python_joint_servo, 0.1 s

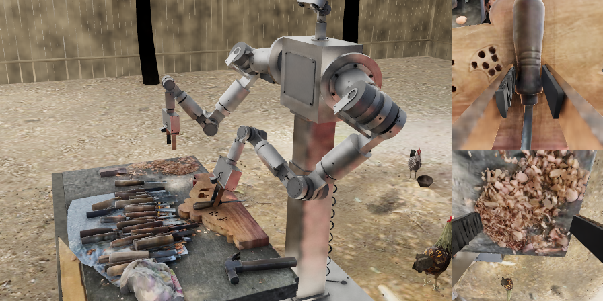R joints 122 -60 -70 -101 11 139 -9, 424 -530 119, 1 2 -100, 2 -100 -2, 96. L joints 57 107 -31 -73 5 104 -70, 390 32 61, 40 -1 -92, -4 -100 -1, 27. Camera 946 1674 908, -32 -88 -34, -94 34 0
right.servo_j([2.126, -1.052, -1.217, -1.766, 0.186, 2.434, -0.154])
right.gripper.move(0.096)
left.servo_j([0.995, 1.865, -0.547, -1.273, 0.079, 1.824, -1.229])
left.gripper.move(0.027)

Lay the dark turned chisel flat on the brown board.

left.servo_j([0.997, 1.857, -0.539, -1.276, 0.081, 1.817, -1.234])
left.gripper.move(0.043)
